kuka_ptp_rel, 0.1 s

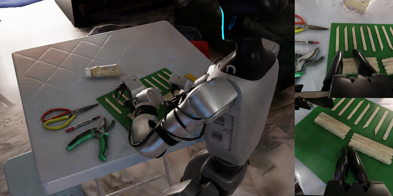R joints -5 -33 30 -38 67 58 -50, 231 -59 15, 63 25 -74, 34 -94 -2, 0. L joints -36 31 -44 -10 -77 39 53, 331 43 38, 71 -18 -68, -25 -97 -1, 21. Camera -216 632 746, 48 -60 -65, -78 -62 0

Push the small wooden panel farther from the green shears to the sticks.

R: PTP_REL {A1 0.02, A2 0.06, A3 0.12, A4 -0.01, A5 -0.13, A6 -0.04, A7 0.01}
L: GRIP(22.0)
